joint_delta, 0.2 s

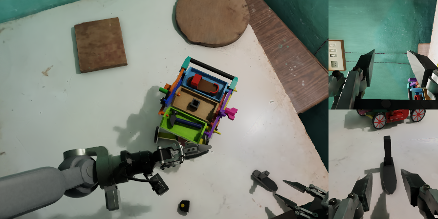R joints -32 -6 -60 122 44 24 -6, 275 -184 59, 46 74 -49, 85 -53 1, 44. L joints -48 -23 128 -118 40 -12 -51, 335 55 232, 26 -97 1, 1 -1 -100, 48. Camera 183 140 922, 33 2 -94, 6 -100 0

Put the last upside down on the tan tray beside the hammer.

R502520502497501484514484 L500500500500500500500501
